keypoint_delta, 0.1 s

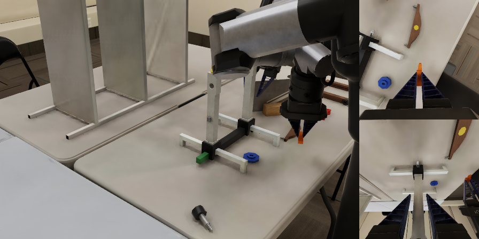R 232 495 1169, -30 89 -34, 76 1 -65, 43. L 355 563 1020, 13 94 31, 97 -5 -24, 13. Camera 640, 0 45 89, 100 0 0

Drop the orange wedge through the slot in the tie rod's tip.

R500500500497500503504500498 L500481509491496517516497504
